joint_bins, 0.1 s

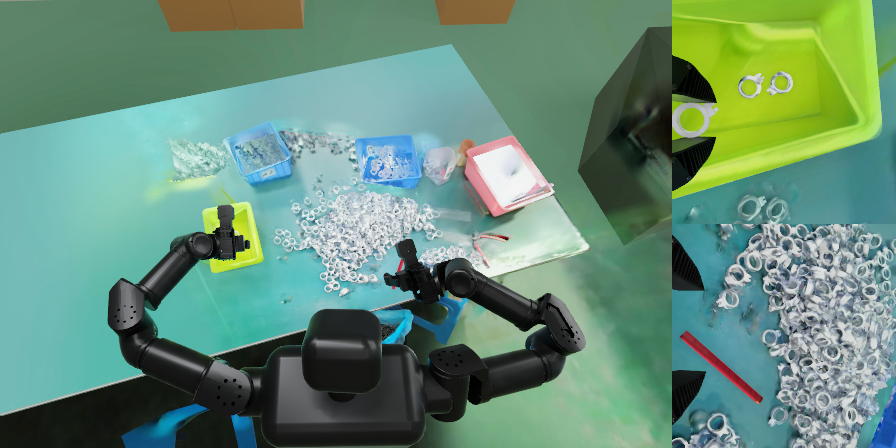R joints -53 -74 51 -137 -131 47 -60, 377 -187 154, 49 20 -85, 37 -93 -1, 65. L joints -101 69 -107 -97 132 43 46, 515 360 99, 41 3 -91, 7 -100 0, 28. Camera -86 0 1307, 49 1 -87, -1 -100 -2

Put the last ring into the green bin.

128 128 128 128 128 128 128 178 132 127 127 132 125 122 125 0
